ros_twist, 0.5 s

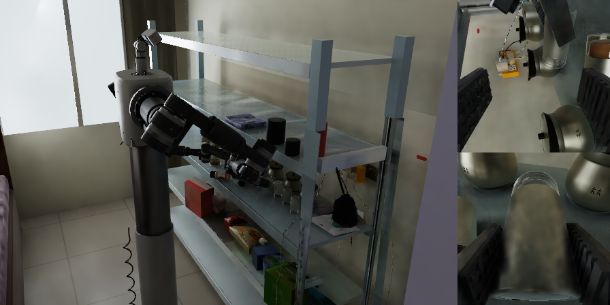R 596 31 47, 83 32 -46, 36 -93 0, 39. L 554 133 104, 61 -76 -21, -6 22 -97, 58. Camera -287 -1655 904, 35 87 -34, 93 -37 0

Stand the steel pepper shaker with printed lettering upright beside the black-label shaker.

right_twist: {linear: {x: -0.031, y: 0.016, z: 0.044}, angular: {x: 0.02, y: -0.02, z: 0.08}}
right_gripper: {position: 0.027}
left_twist: {linear: {x: 0.006, y: -0.010, z: -0.007}, angular: {x: 0.00, y: 0.00, z: 0.00}}
left_gripper: {position: 0.058}
